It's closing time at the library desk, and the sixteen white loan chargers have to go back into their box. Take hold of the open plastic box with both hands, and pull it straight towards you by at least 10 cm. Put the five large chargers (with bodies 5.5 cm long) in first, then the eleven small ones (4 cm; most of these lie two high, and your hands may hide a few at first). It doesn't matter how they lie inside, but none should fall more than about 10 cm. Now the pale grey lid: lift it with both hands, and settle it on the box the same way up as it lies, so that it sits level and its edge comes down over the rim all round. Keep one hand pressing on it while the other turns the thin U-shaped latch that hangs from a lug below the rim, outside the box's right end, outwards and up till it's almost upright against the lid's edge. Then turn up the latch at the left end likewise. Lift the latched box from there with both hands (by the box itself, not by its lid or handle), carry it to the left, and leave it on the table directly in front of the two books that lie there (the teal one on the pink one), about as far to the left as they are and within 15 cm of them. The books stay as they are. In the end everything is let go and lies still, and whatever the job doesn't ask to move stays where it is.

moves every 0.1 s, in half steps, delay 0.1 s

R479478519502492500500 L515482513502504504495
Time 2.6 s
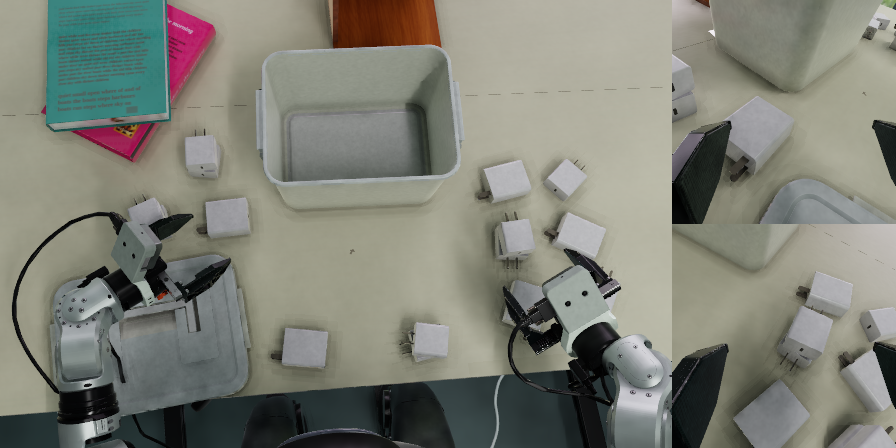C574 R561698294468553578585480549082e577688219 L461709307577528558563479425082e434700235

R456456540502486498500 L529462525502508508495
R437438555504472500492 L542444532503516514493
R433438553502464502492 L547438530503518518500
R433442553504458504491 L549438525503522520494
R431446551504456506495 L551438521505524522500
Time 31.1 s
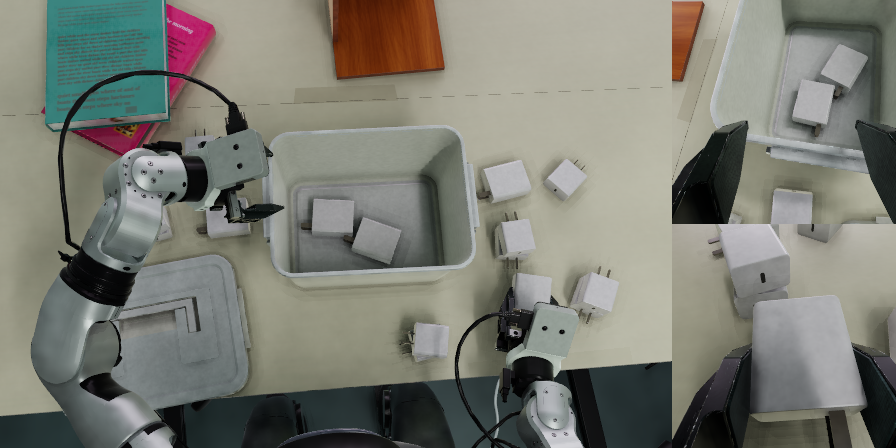C574 R566719290516544589598503481049e565692204 L484687317570568521521508402062e436667266

R488428529518478507490 L478502495494500494500
R482424535520474509490 L476504497494500494500
R484432533518476509490 L478504497496500494500
R480434533515474511490 L478508499494498498500
R476432535515468511490 L476514497494498500500
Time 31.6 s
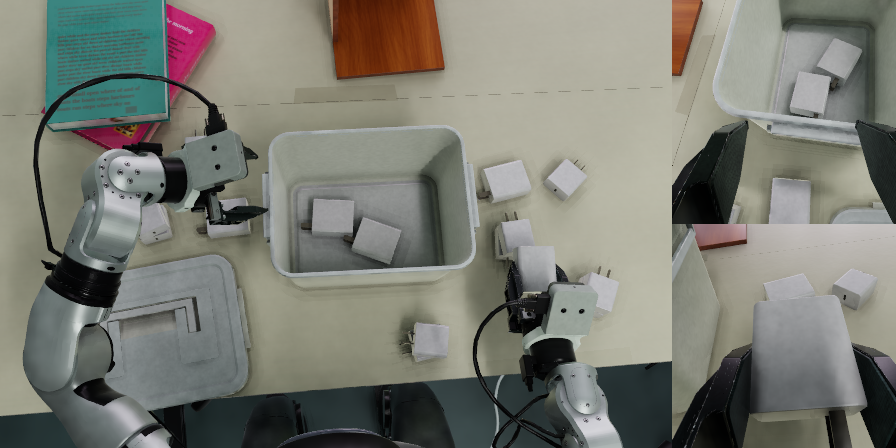C574 R563706296500535594600508497049e571689208 L480687316572567519520506402062e434667265

R483448527512476509490 L480514497494498500500
R479452525509474510490 L478520497
R471448529509470512490 L474522497494498502500
R460440536507462512490 L472528499494498504505
R456444534505460514490 L472530499492498506505
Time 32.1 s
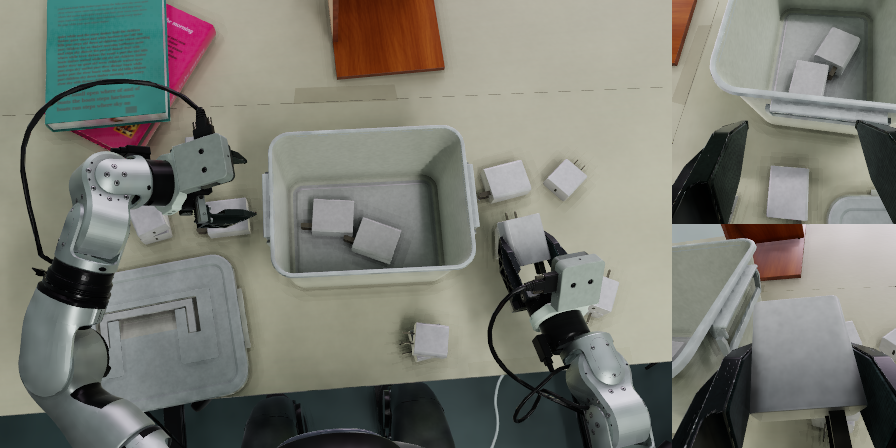C574 R556694304473526593596516524049e578686218 L476689315572567517519505402063e433668263

R453456528499460512490 L474534499492498508500
R451464526497462512490 L476534497492498508500
R445472521494462510490 L478536497494498508500
R445478519492462508490 L478538497494500508500
R441484515488462503490 L478538499494500508500
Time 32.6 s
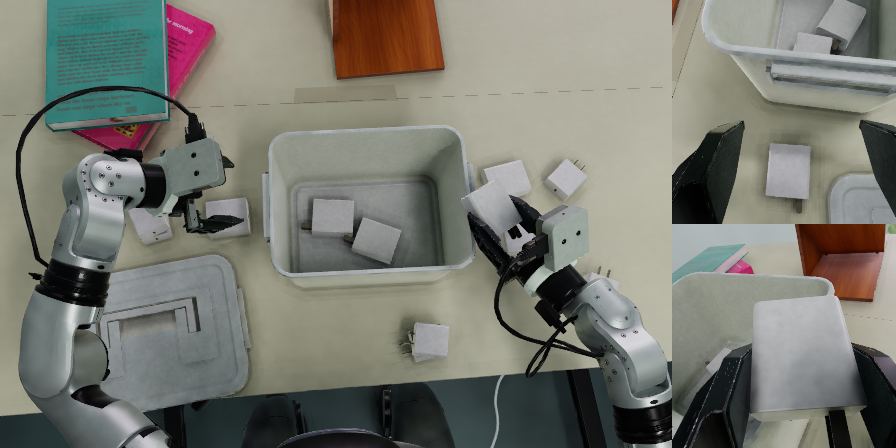C574 R543685310444524579582523552049e582682232 L471694315568571516519503402067e433669263

R441490515486464501490 L478538499494500508500
R439500511484466499490 L482540499494500508500
R439504509484466497490 L482540497494500508500e500498500
R440512507482468493490 L484540497494500508500e500496500
R442518507483470489490 L486540497492500506500
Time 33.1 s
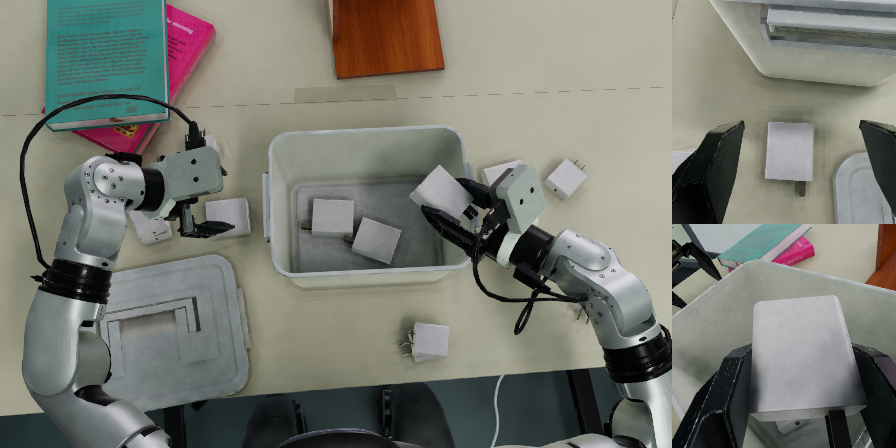C574 R530684313425530559566528570049e582677247 L468701315564576513517502401067e433670263

R444524505485472487490 L488536499494500506500
R444524503487474487490 L488534501496500506500
R446526503489476485490 L486536499496500508500
R448526505489478485490 L486540499496500508500
R452532506491480484490 L486542499496500506500
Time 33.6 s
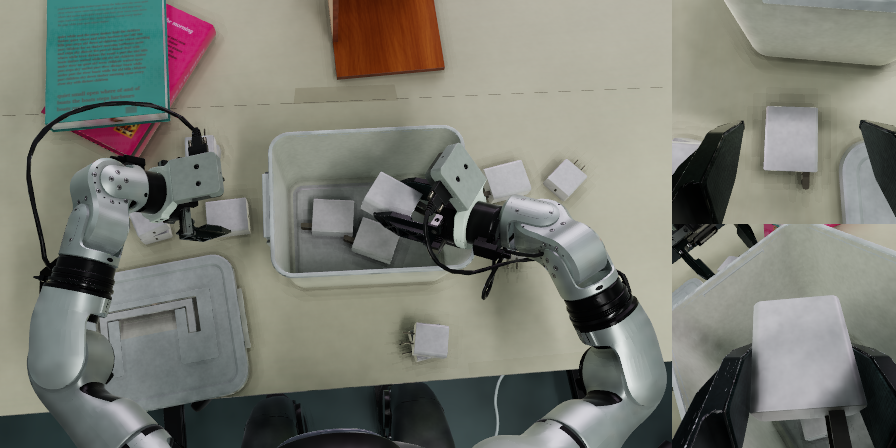C574 R514690313417544534550531581049e574676262 L466708315560579510515501401067e434671264

R454534506491482484490 L488540499496500506500
R456536506495486486490 L488540499496498506500
R458534506497488486490 L488540497496498506500
R464530508499490490490 L490530497
R468522508500492492490 L492518498
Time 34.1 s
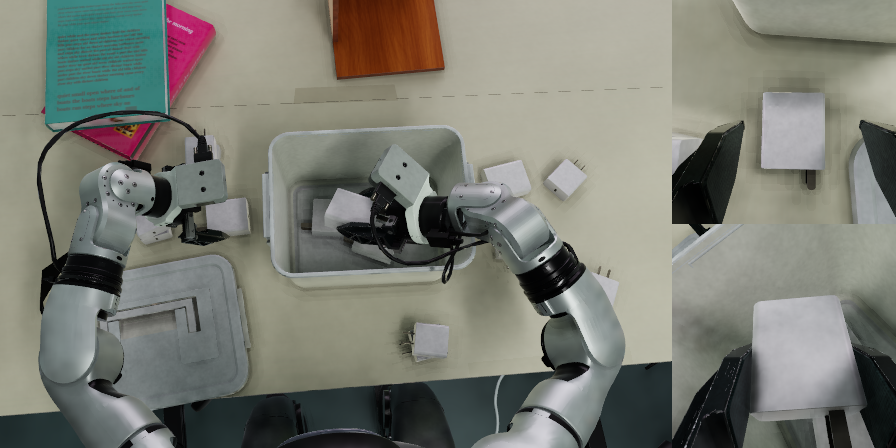C574 R503701312420556519542532585049e566677270 L465715316557582508514500401067e435673265

R473516511502494496490 L494512498
R483498511506498500490 L496510496
R485494513506498502490 L496510496
R485492513506500502490 L496510496
R485496511 L496506498
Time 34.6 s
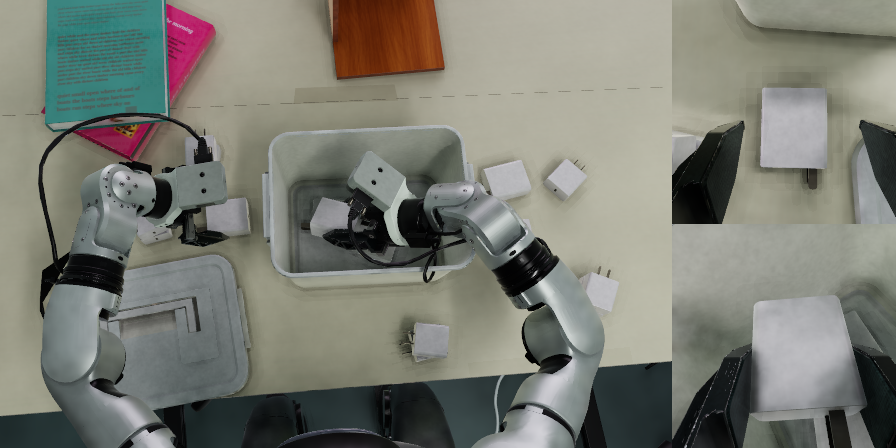C574 R499708311422561514541532585049e561679272 L464716316556582508514500401067e436673265

R485490511506500504490 L496504498
R487492513506500504490
R487496511
R487496511 Le498488502
R491490512506500502490 Le498488502
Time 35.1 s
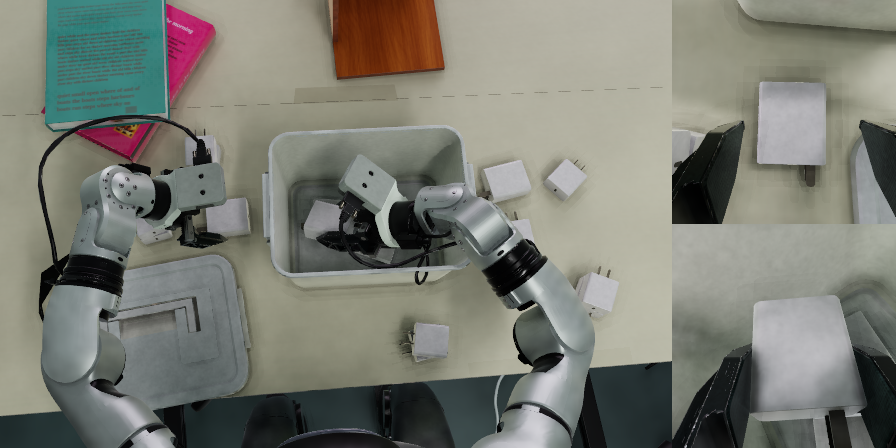C574 R497711311422561514540532586049e559680272 L464717315556582508515499401067e436674265

R493484512506500502490
R495482510506500504490
R495478512506500504490 L500496502
R493478512506500504490 L500496502
R495478510
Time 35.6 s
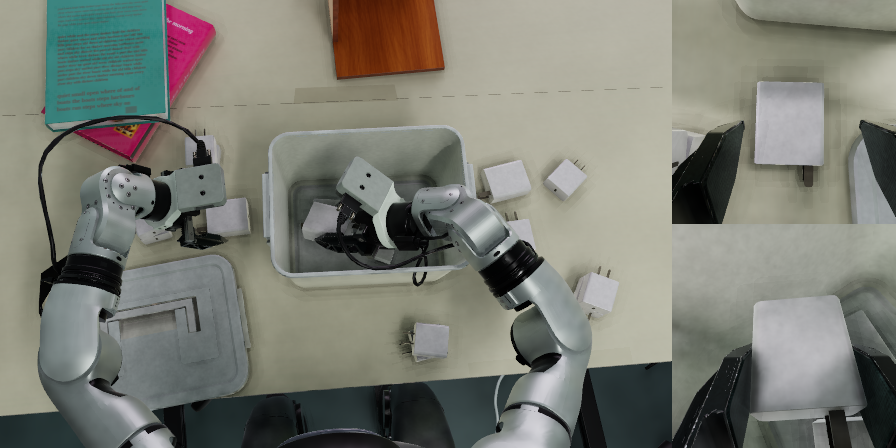C574 R497712311422561514540531586049e559681272 L464717315556582507515499401067e435672265

R495480510
R496484506
R496490504
R498496502
hold
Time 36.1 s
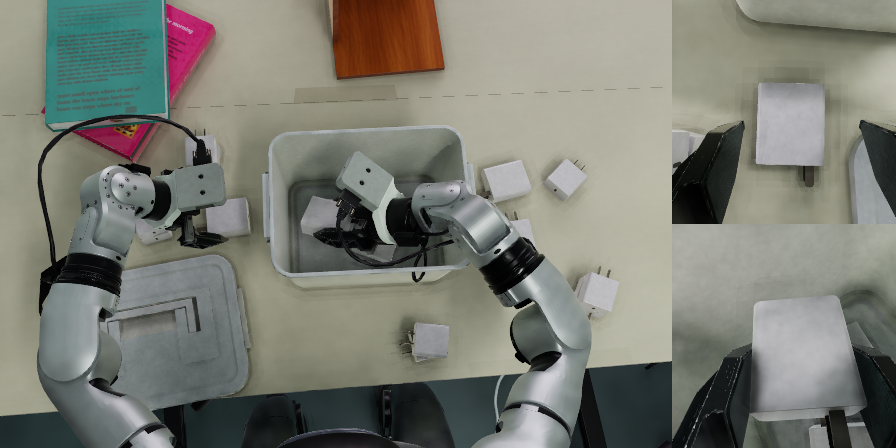C574 R496710313422560515540530587049e559680273 L464717315556582508515499401067e436672265

hold
hold
R500500500498500500515 L504522508500498500500
R500500500498500500515 L505544514500494500500
R518488505500502500512 L503560512500494500495
R538476510500504498500 L498566504500496502495
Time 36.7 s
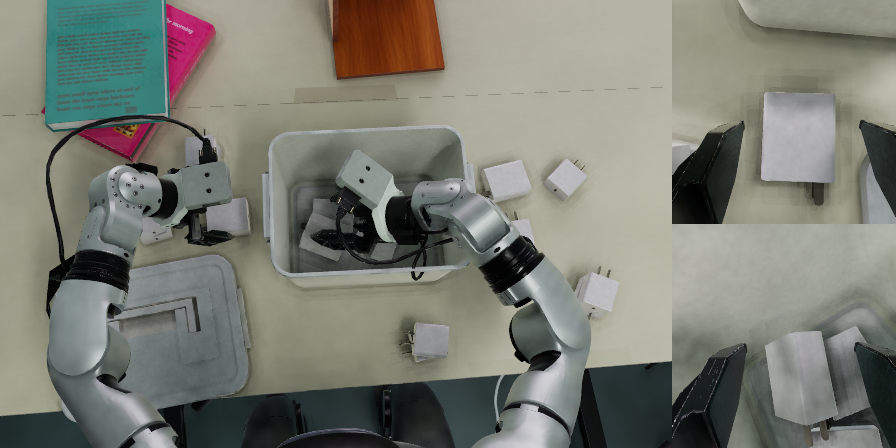C574 R496709313421559515540530587062e559679273 L466720317558581509516500401066e437674267

R553460517500510496500 L498546500500498502469
R555450517500514496500 L494524498500500504471
R545456512500514496500 L496512496498500504484
R547458514500520496500 L498510494498500504487
R551456519500524496500 L498510494498500504487
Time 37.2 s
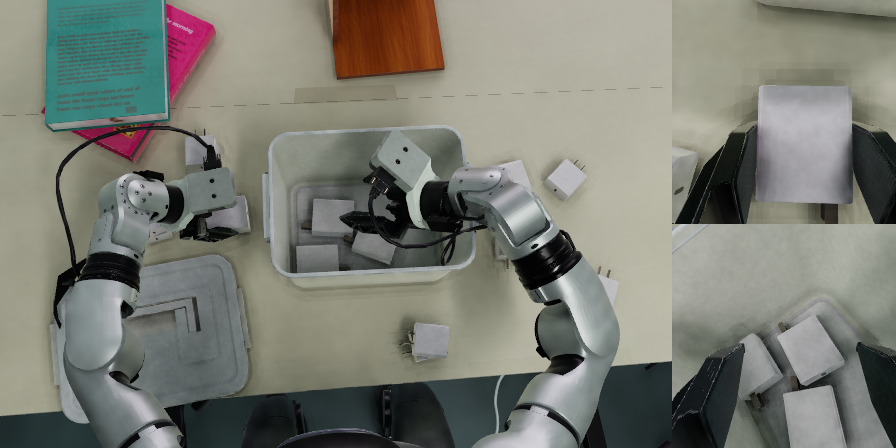C574 R506701317424561522547528584063e564675272 L466726318558581510517500402048e440677267

R561450523502528496500 L496510494498500504487
R539468514500518496500 L496510494
R539472514500516498500 L496486496498500500490
R549470519502520496500 L496462496
R555472521502524498500 L500434496501500490490
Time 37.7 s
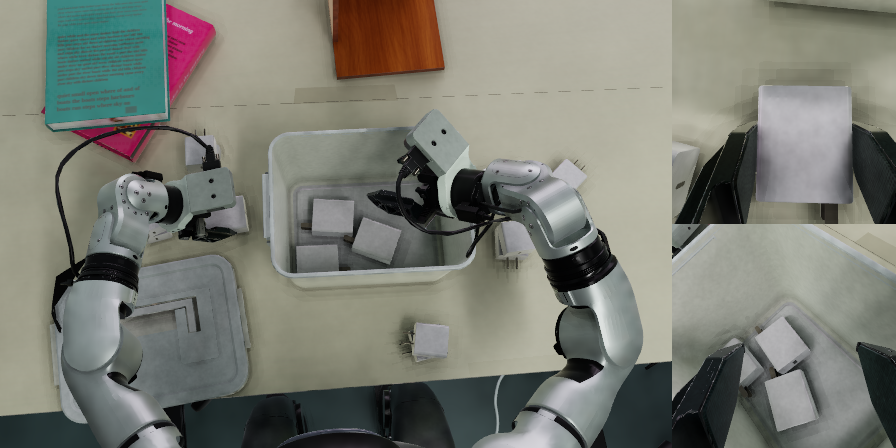C574 R517691321430561536561526575063e568670270 L465726317556582511519500402048e439677267

R549480521500522498500 L506410502505500482490
R535488514500514500500 L512416507507500480490
R535498514498514498500 L518416507509502478490
R535494514500512498500 L520410505509502476490
R539494516500514498500 L518398507511502473490
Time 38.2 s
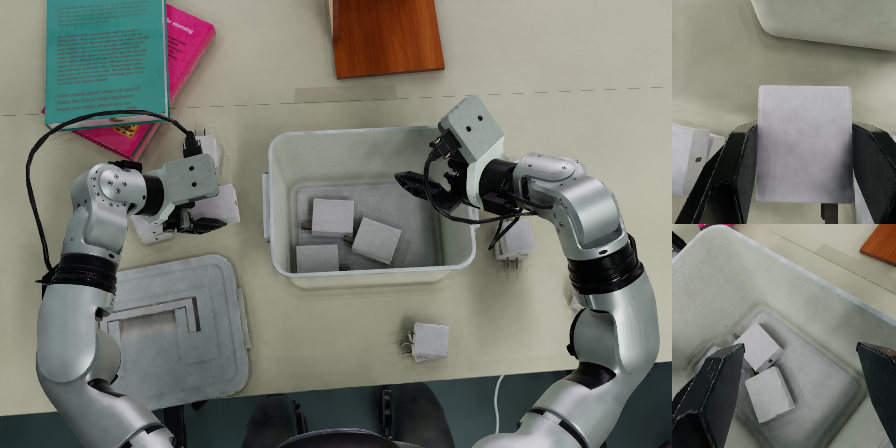C574 R525686324434561545569524568063e571667268 L464712318562577513520500402048e435672265

R529498512500510496500 L518424505509502478490
R529498512500510498506 L526428505509502476490
R533498512500512498506 L536422506511502475490
R539498516500514498500 L544406508514502471490
R529500512500510496500 L534428506511504479490
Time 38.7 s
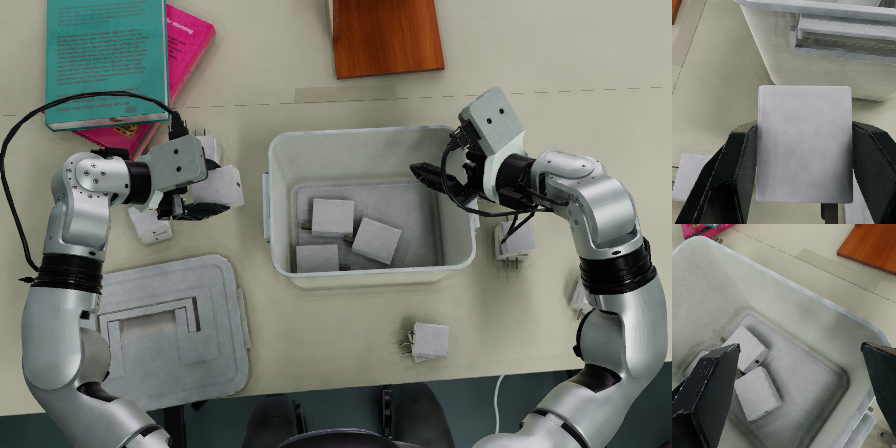C574 R530685327437560549573524564068e572666267 L468697319573566517520502402048e434668264

R535504514500512496500 L544436504511504481490
R541502516502514496500 L558438505511504481490
R539504516502512496500 L558440503511504483490
R545508516500514496500 L560450503509504484490
R553512519500516496500 L564458503507506486490
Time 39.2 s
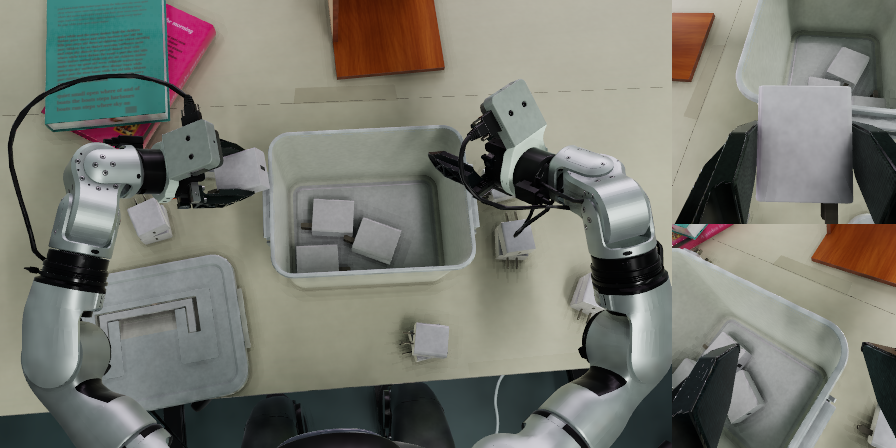C574 R536684329441560555578522559069e573665267 L477687320580557519520505402048e435666265

R559518519498518494506 L574466502507506488490
R559522519498516492506 L572472502506504490490
R559528517497516490505 L570482500504504492490
R559530517497516490500 L572486500504506492490
R557534515495516488500 L570494500504504494490
